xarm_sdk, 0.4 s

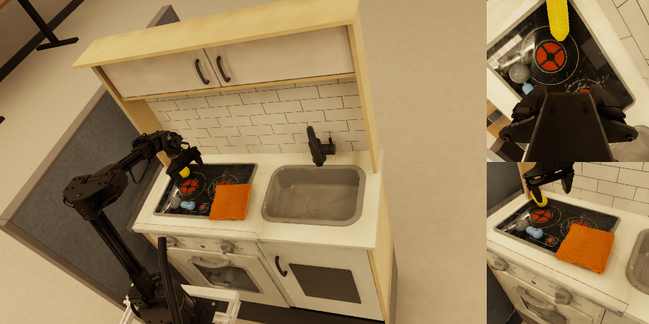R 345 69 91, 22 12 -97, 77 -63 10, 56. Camera -212 -495 748, 60 43 -68, 26 -90 -34
arm.set_servo_cartesian([345.0, 69.2, 91.2, 174.2, -13.3, 52.4])
arm.set_gripper_position(850)

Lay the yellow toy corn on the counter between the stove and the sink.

arm.set_servo_cartesian([371.3, 121.1, 83.2, 176.7, -16.3, 41.5])
